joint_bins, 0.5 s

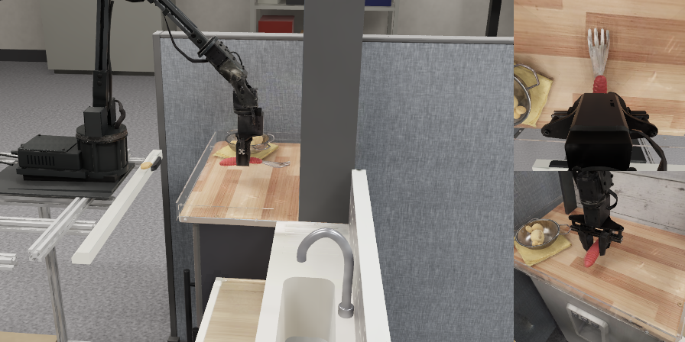R joints 5 6 38 1 43 -1, 269 23 43, -1 0 -100, 7 -100 0, 22. Camera 410 -1089 463, -10 92 -37, 99 10 0

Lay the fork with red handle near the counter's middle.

130 140 129 128 115 130 0
